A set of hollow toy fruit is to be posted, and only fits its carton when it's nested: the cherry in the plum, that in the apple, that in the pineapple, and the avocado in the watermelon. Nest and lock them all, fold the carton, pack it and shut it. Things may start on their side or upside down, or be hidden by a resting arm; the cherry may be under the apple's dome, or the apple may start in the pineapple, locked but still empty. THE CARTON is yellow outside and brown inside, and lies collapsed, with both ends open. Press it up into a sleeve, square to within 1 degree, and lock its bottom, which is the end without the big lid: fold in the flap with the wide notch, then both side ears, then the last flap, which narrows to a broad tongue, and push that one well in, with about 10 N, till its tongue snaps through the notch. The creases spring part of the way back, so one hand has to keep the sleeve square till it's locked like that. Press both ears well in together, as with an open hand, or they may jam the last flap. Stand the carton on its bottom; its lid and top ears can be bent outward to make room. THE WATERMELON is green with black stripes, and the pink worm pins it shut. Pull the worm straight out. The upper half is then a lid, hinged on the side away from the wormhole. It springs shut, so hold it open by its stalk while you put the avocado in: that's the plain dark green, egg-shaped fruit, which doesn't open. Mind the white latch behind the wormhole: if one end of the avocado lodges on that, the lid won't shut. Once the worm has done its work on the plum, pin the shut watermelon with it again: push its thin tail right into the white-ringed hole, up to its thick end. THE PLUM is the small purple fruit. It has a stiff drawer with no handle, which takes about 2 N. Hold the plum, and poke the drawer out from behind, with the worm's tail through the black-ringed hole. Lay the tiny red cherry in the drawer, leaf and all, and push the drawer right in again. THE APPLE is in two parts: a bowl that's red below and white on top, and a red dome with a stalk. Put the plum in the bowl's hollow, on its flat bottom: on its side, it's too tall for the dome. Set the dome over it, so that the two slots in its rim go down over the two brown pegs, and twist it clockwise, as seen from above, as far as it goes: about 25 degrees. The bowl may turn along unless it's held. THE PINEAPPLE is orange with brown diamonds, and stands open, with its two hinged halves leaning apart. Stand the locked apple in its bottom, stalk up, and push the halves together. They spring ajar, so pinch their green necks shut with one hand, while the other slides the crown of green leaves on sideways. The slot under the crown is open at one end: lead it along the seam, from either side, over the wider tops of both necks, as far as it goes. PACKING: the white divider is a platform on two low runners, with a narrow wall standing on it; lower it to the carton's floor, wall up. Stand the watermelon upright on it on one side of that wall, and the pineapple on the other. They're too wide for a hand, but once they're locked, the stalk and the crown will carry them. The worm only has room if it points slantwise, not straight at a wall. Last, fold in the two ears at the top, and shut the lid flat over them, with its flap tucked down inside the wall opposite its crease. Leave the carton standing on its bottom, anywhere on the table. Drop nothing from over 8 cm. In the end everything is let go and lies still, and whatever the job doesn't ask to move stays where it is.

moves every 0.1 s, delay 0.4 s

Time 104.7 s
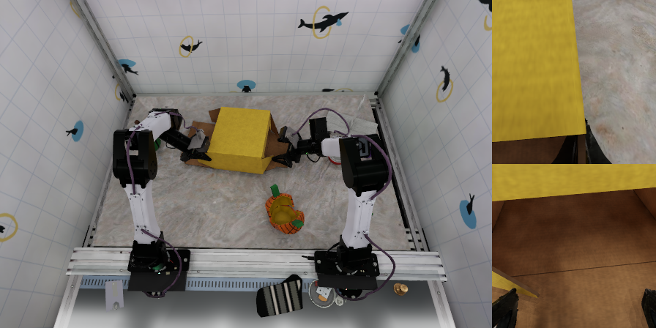C559 R525724400416549524529503596091 L463717385574564480474500403002

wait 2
R503500499
R505500497
R508500496
R508501495
R508502490498499500500
R507504484497497501500
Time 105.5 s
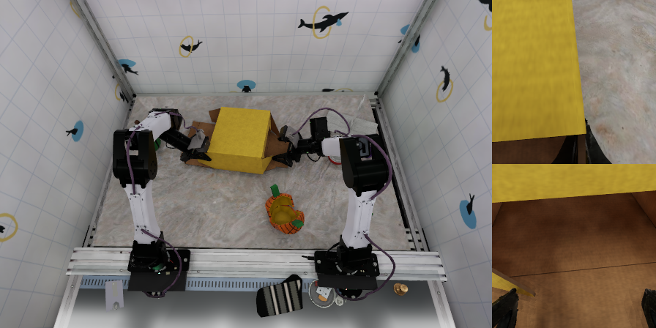C559 R526724401416548525529501596091 L463717385574564480474500403002

R509502486496497501500
R512501488496498501500
R514503486494494500500
R515503484493490500500
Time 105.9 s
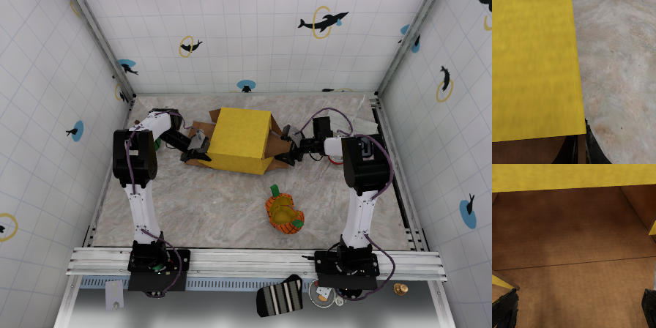C559 R528724402417548527530499595091 L463717385574564479473500404002

R512503489493483501500
R509509490491478501500
R506517489487475501500
R504519482485475501500
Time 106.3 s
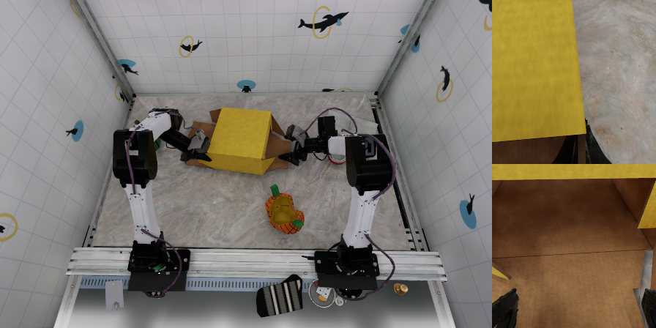C559 R532722403416548527528496596091 L463717385574564479473500404002

R502516473483480501500
R497513468482485502500
R494510468482489502500
R493508473483492503500
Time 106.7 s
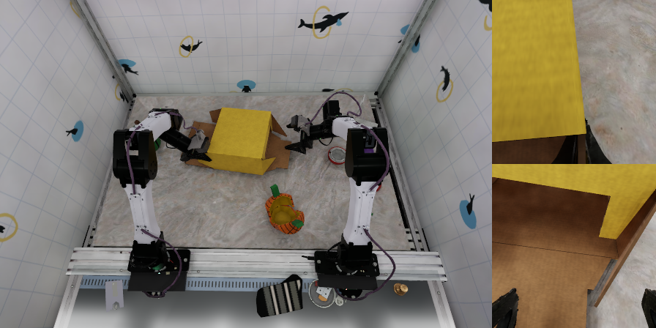C559 R536720413414548515510487599091 L463717385574564479473500404002

R491509475483495503500
R489510475483497503500
R489510477484498503500
R487509479485497503500
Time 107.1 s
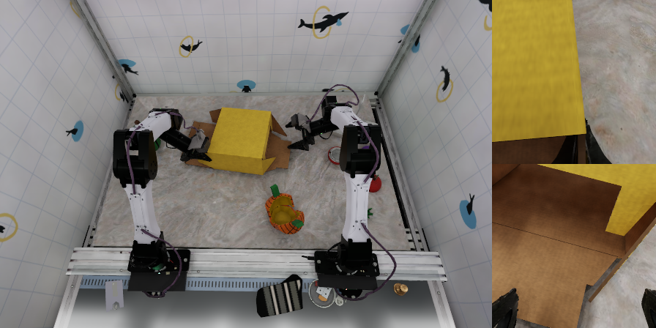C559 R537721413414550503496487599091 L464717385574564479473500404002

R484509479485497503500
R485509479485497503500
R488510478485498502500
R491510479485499502500
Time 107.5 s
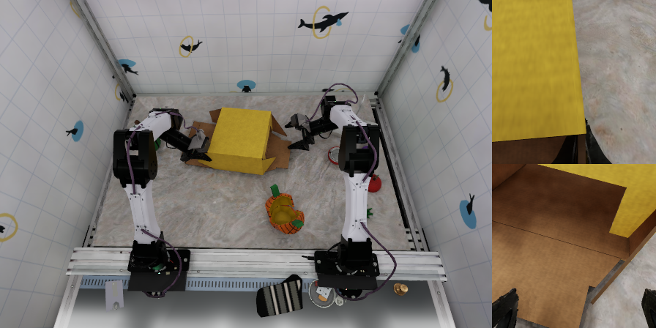C559 R537722413413550500493489599091 L464717385574564479473500404002

R493510479485499502500
R494510479485499502500
R494510479485499502500
R494509481486499502500
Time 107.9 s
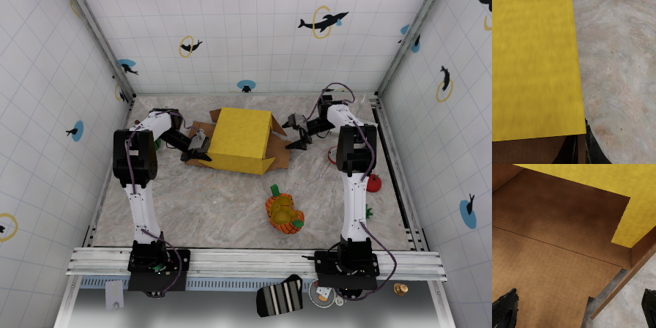C559 R534722413413550498492488599091 L464717385574564479474499404002

R496506484489500502500
R498502488492500501500
R500500491494500500500
R500501493495500500500
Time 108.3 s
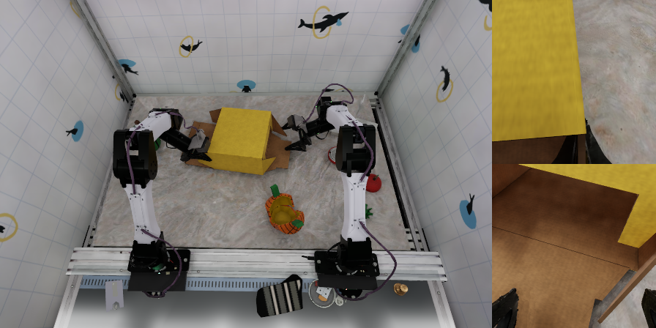C559 R534723411413549496491493599091 L464717385574564479474499404002

R500501495497500500500
R500501497
hold
hold
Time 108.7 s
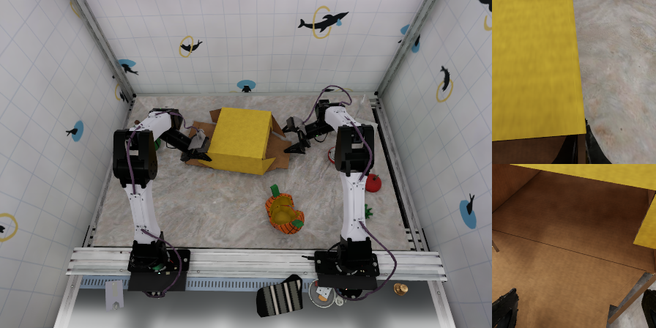C559 R533724409412548493491499600091 L464717385574564479474499403002

hold
hold
hold
hold
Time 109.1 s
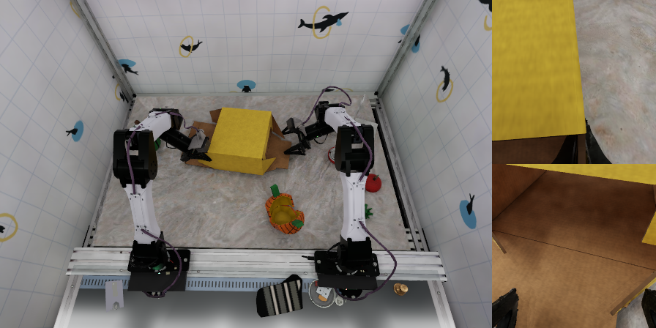C559 R533724408412547491491501600091 L464717385574564479474499403002

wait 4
R498499501
R495499500502501500500
R493498497
R491495495503501500500
R491486498506501500500
R493480501508501500500
R494480503509501500500
R494481504509500500500
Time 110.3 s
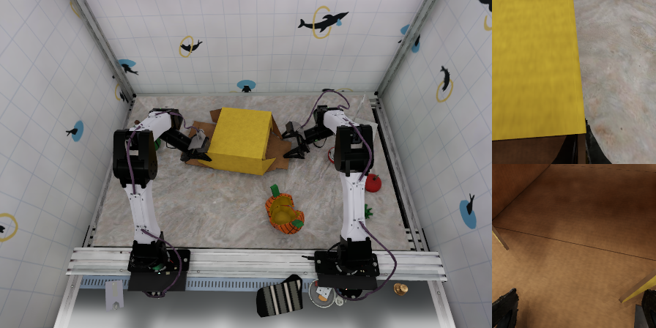C559 R532728404412547489491506599091 L463717385574564479474499403002

R493482504509500500500
R493482504509500501500
R493482503509500501500
R493482503509500501500
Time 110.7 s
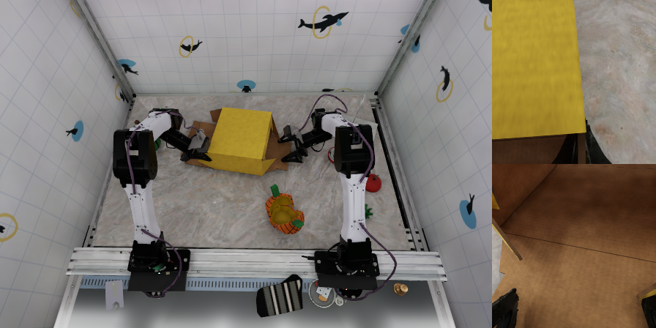C559 R530728401412547489492508599091 L463717385574564479474499404002

R493482503508500501500
R493481502508500501500
R493481502508499501500
R494481504508499501500
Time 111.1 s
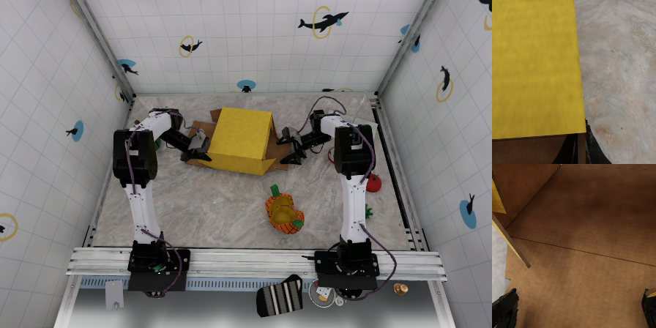C559 R529728399413547489492508599091 L463717385574564480474499404002

R495481507508499501500
R495481508509499501500
R495481508509499501500
R496481508509499501500
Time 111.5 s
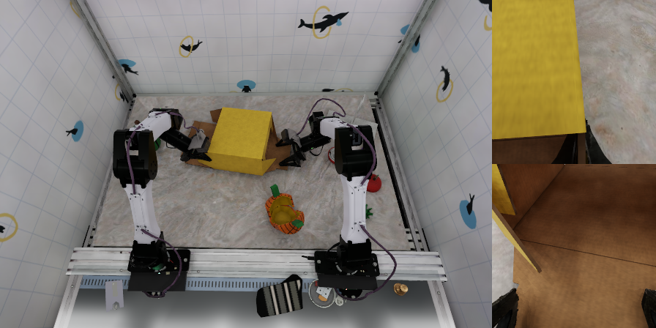C559 R528728397413548489492509599091 L463717385574564480474499403002

R496481508509499501500
R496482507508499501500
R496486506506499502500 L498501499
R497491505504500502500 L497502499
R498496504503500502500 L497502498
R499497504 L498502498
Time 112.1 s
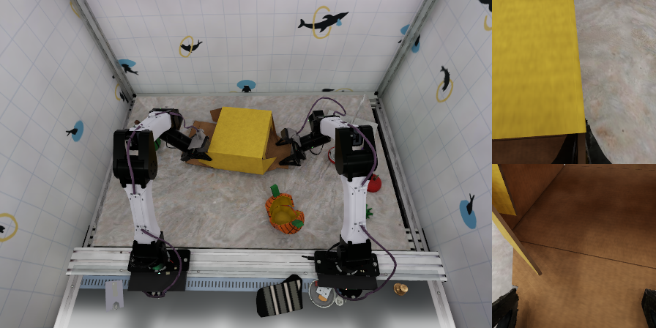C559 R528727397413549490492506600091 L464717385575563480474500403002

R499497502 L498502498
R500497502 L498502498
R500497501 L498502498
R500497501 L498502498
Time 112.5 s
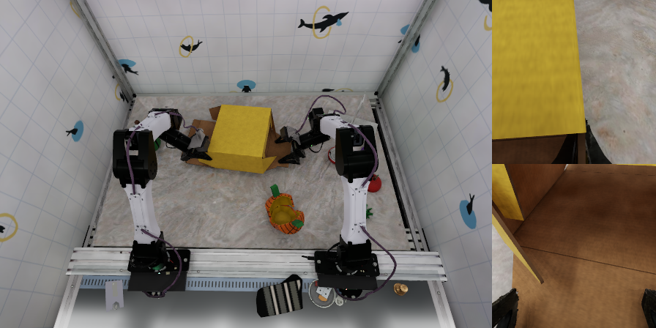C559 R527725398413549491492503600091 L464716385576562481475500403002

R500497501 L498502498
R500498501 L498502498
L499502498
hold
hold
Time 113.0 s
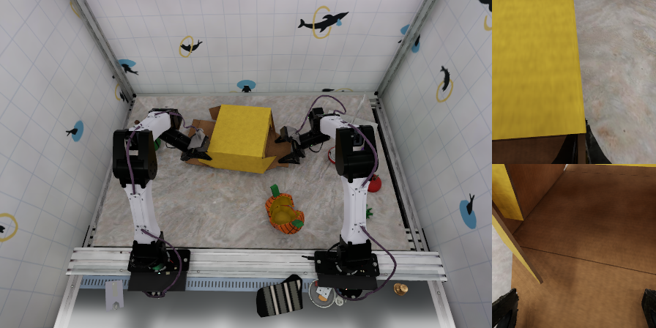C559 R527724398413548491492503600091 L464716385576563481475500403002

hold
hold
hold
hold
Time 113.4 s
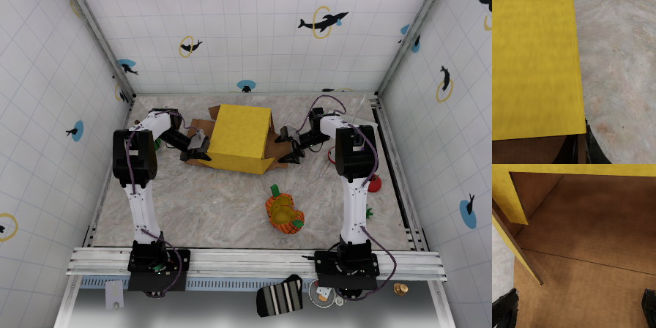C559 R526724398413548492492502600091 L463717385574564480474500403002

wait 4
R503499500
R505499499
R508499498501501500500
R509499497
R510500495500502500500
R510503494
R510506492497502499500
R511511492496502497500 L500498502
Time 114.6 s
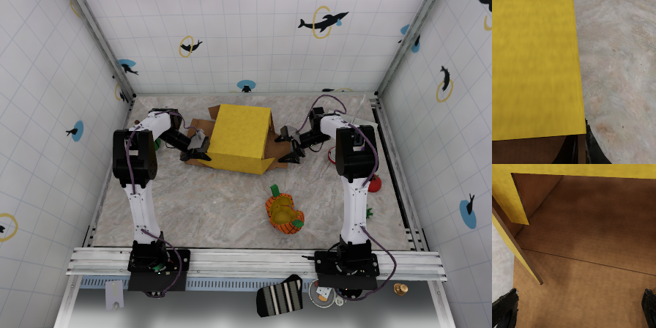C559 R527723398412547492492501600091 L463717385574564480474500403002

R513516497495509496500 L499498502
R513517503495514496500 L500498502
R511516508495517495500 L500498502
R509514511495514495500 L501498502
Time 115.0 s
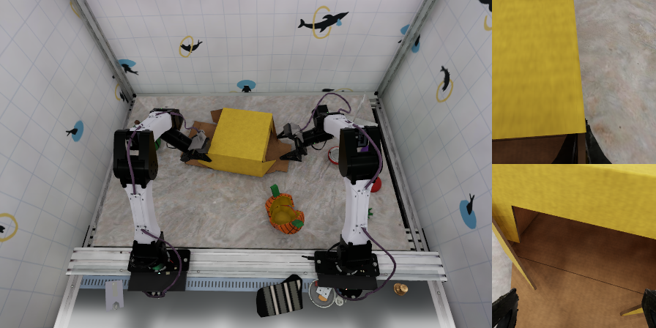C559 R528719399410544495492495600091 L463718384573565479473499404002

R508516513495515495500 L501498502
R508519512494517495500 L501498502
R507523504492515494500 L501498502
R506522502492513493500 L501498501
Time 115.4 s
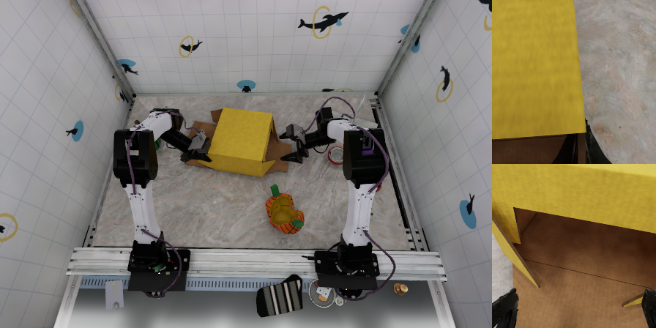C559 R529718398410543502500495600091 L463718384573565479473499404002

R505523501492511493500 L501498501
R506525500492510492500 L501498501
R507526500493508492500
R506525501494507492500
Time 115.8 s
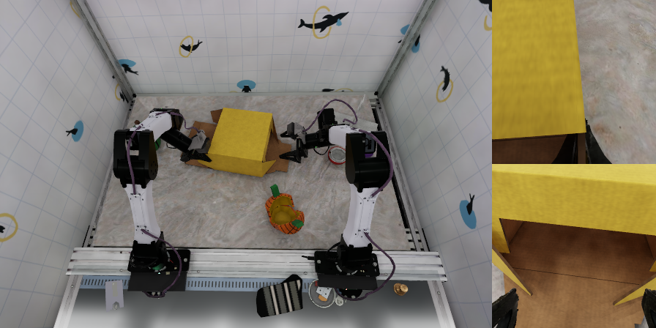C559 R529717400410541511510496599091 L463718384573565479473499404002

R506524500494506492500
R506524499494506492500
R506524499494505492500
R506522499495505493500
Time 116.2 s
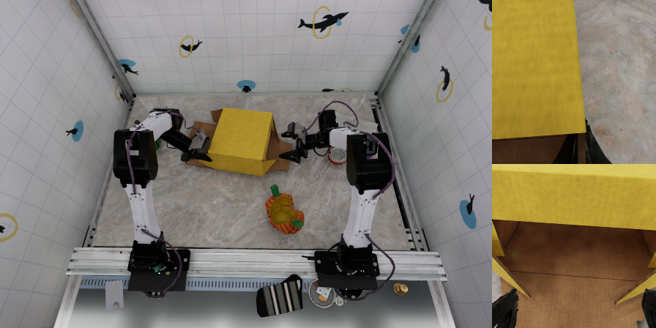C559 R530717400410541514515498599091 L464717384574564479473499404002

R505517501496504494500
R503514500497503496500
R502509501498501497500
R501507500
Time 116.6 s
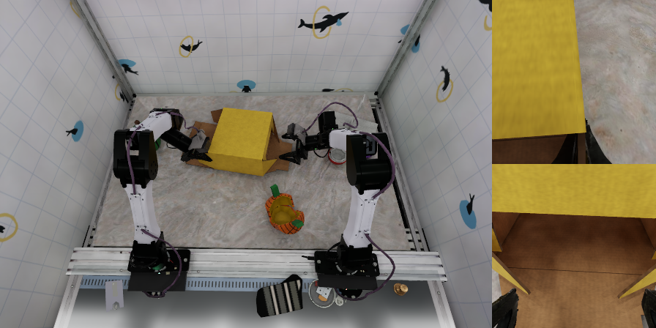C559 R530719399411543515517500599091 L464717384574564479473500404002

R500505500
R500504499
R500504499
R500504499
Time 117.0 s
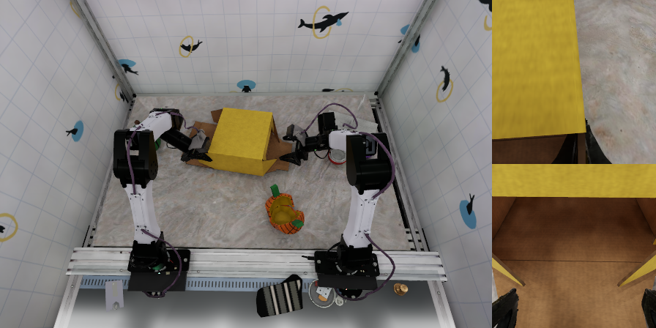C559 R531721400414547517520501598091 L464717384574564479473500404002

R500503499
hold
R500498501
R499497502
R499497502
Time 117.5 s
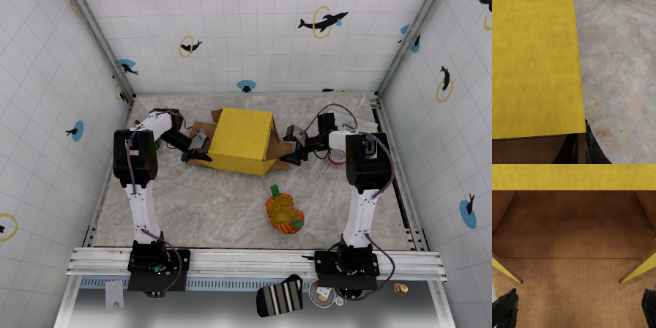C559 R531723400414548517520501598091 L464717384574564479473500404002

hold
hold
hold
hold
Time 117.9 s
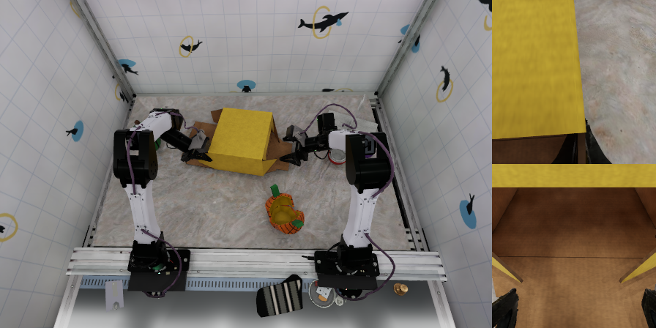C559 R531723400414548517520501598091 L464717384574564479473500404002

R499500498
R499501497501500501500
R499502494
R499504490499500501500
R499503491
R498500494
R498498497
R499498498
R497498499
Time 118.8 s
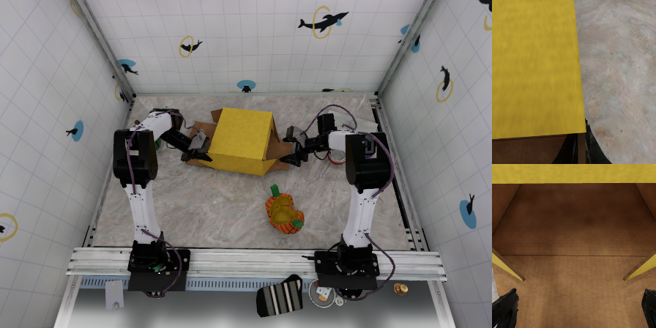C559 R531724399414549516520502598091 L464717384574564479473500404002

R494498499
R492498500
R491498501
R492499501
R493500502
R494501502
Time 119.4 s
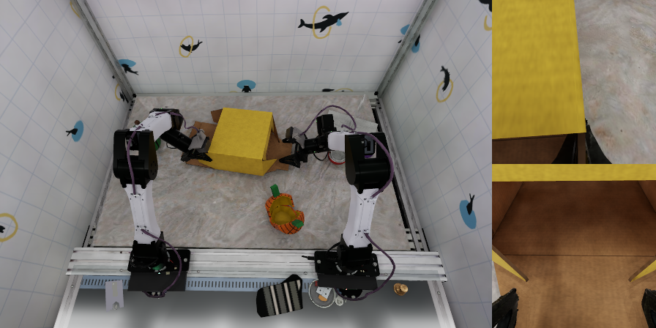C559 R530724398414548515519502598091 L464717384574564479473500404002

R493502501
R494502501
R495503500
R496503499
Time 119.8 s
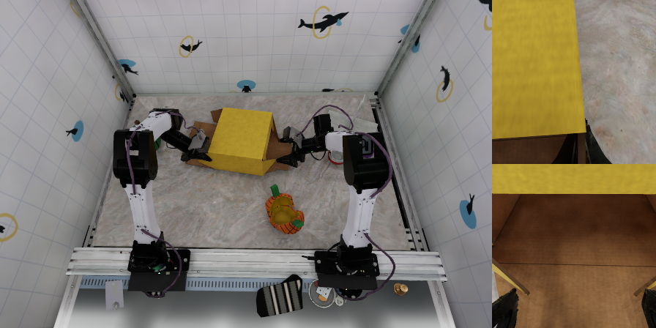C559 R528723399413548515518502598091 L464717385574564479474500404002

R496503499
R496503499
R496503499
R497502498
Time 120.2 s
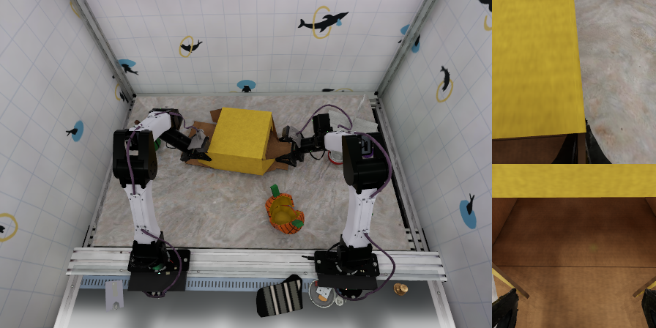C559 R527723399414548516519502598091 L463717385574564480474500403002

R498502498
R498501498
R499500499
hold
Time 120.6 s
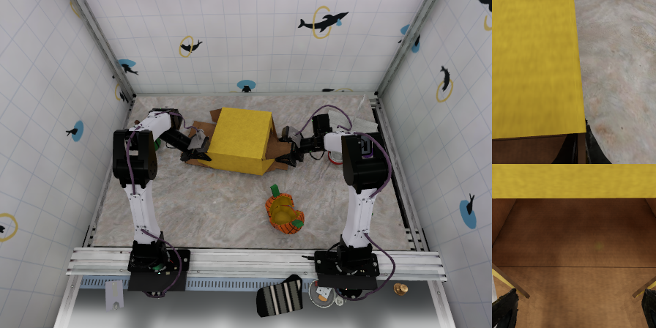C559 R527723399414548516520502598091 L463717385574564480474500403002

hold
hold
R497500501
R493500503500501499500
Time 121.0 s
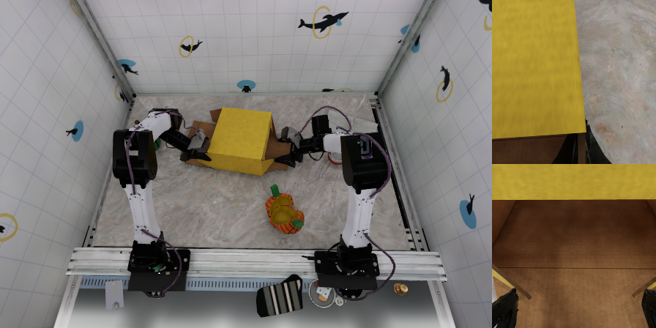C559 R526724399414547517520502598091 L463717385574565480474500403002

R489499504
R487499505
R488499506
R489499507
R489499508 L500499497498500500499
R489499509 L500499495496500500499
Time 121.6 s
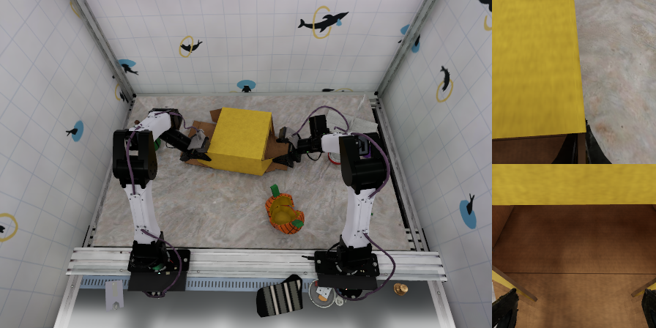C559 R524724399414548516520502598091 L463717385574565480474500403002

R488499509 L500499498496500500499
R488498510 L501500502496500500499
R487498510 L501500502496500500499
R487497510502500500500 L501501502496500500499
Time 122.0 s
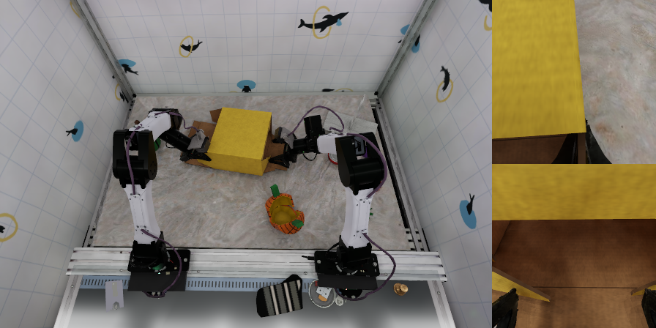C559 R520724399414549516520503598091 L463717385574565480474500403002

R490496509 L502503502497500500499
R494495509503499501500 L502503502497500499499
R499495508503500501500 L503503502497500499499
R503495507503500501500 L503503502497500499499
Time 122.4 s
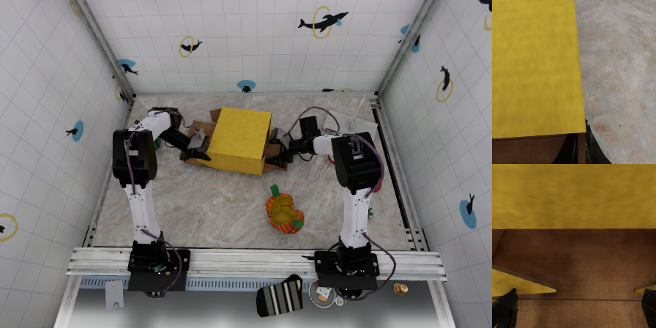C559 R517725398414549515520504598091 L463716385573565479474499404002

R506495506503500501500 L503503501
R508495506503499501500 L502503501
R511495505503500501500 L502503500
R514494504 L502502500
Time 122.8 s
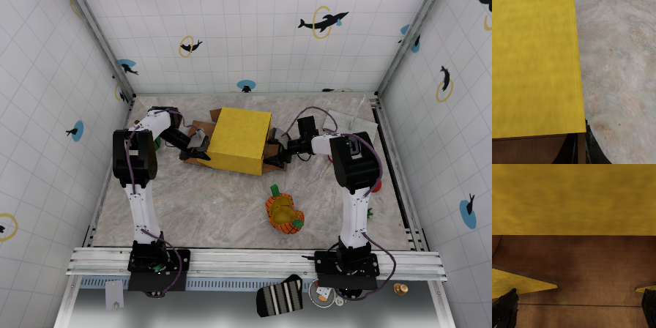C559 R516726399414549515519504598091 L463716385573565479473498404002

R515495502
R516495500
R517495499
R518495498
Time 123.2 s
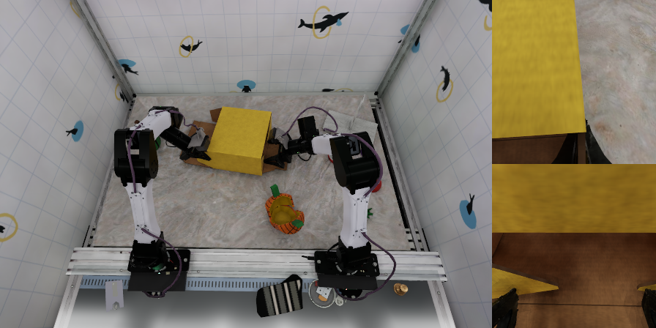C559 R516726399414549515519503598091 L463717385573564478474497404002

R518494498 L499502500
R518493498 L498502500
R518491498 L498502500
R518490498 L498501500
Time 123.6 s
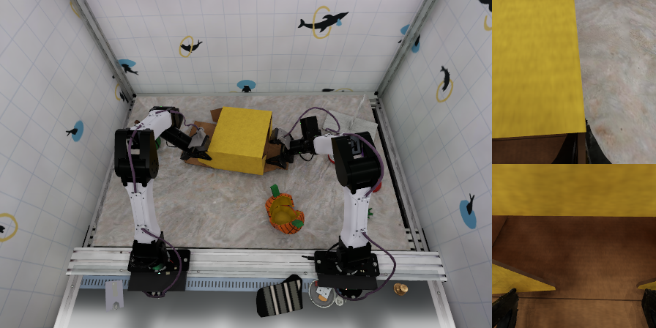C559 R518726399414549515519502598091 L464717385574563478474497404002

R518490497 L499501500
R518489497 L498501500
R518488496501499501500 L499501500
R518487495 L499501500
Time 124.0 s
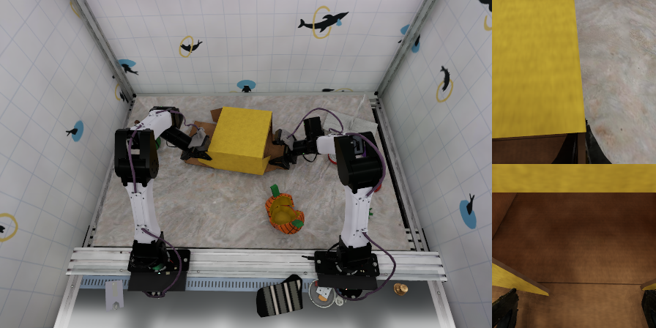C559 R521727398414549515519503598091 L464717385574563478474497404002

R520484493500498501500
R522481492
R526474497503500502500 L499501500
R529466503505501503500
